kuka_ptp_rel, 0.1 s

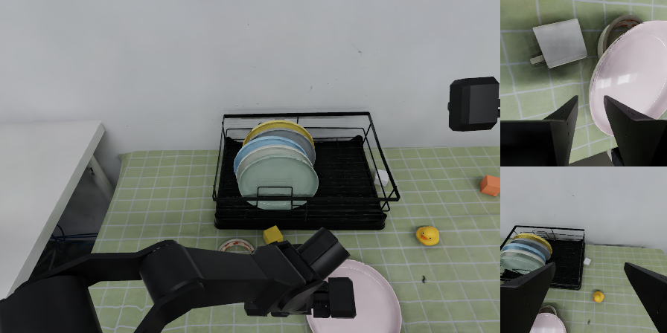R joints 1 70 73 -43 -1 0, 355 -291 384, 77 2 -64, 1 -100 -1, 85. L joints -58 114 58 -16 1 -51, 202 -36 49, 15 -28 -95, -15 -96 25, 31. Camera 9 50 672, 66 0 -75, -5 -100 -5

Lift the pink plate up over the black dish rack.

L: PTP_REL {A1 0.03, A2 0.64, A3 0.10, A4 0.56, A5 0.00, A6 0.00}
L: GRIP(31.9)
